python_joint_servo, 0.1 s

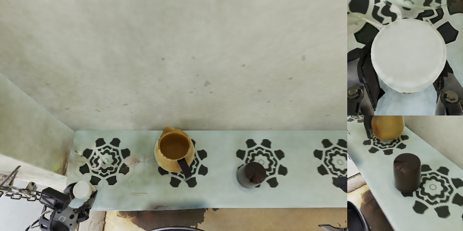R joints -144 -44 123 -100 -84 -54 -53, 225 -339 196, 57 81 -11, 82 -57 0, 120. L joints 130 -53 -84 -102 68 -4 18, 260 293 32, 85 -32 -42, -35 -94 0, 50. Camera 188 16 762, 41 1 -91, 0 -100 -1
right.servo_j([-2.517, -0.759, 2.142, -1.752, -1.470, -0.946, -0.931])
right.gripper.move(0.120)
left.servo_j([2.268, -0.925, -1.467, -1.781, 1.182, -0.075, 0.311])
left.gripper.move(0.050)

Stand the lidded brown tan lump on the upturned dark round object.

right.gripper.move(0.121)
left.servo_j([2.297, -0.918, -1.486, -1.824, 1.176, -0.068, 0.292])
left.gripper.move(0.033)
